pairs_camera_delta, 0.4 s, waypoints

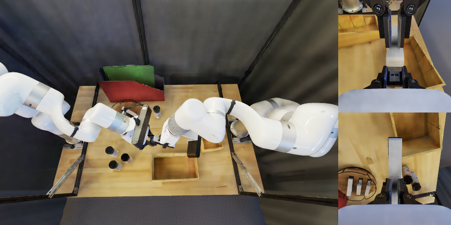R -30 118 695, -36 42 83, -17 85 -50, 9. L -74 138 744, 67 48 57, -18 85 -50, 23. Camera 1002, 0 -43 -90

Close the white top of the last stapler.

R: position x=+8 y=-1 z=-6 rotation rx=-0.1 ry=+0.2 rz=+0.4 grip=+28 | L: position x=+1 y=-1 z=-3 rotation rx=-0.1 ry=+0.5 rz=-0.3 grip=-23
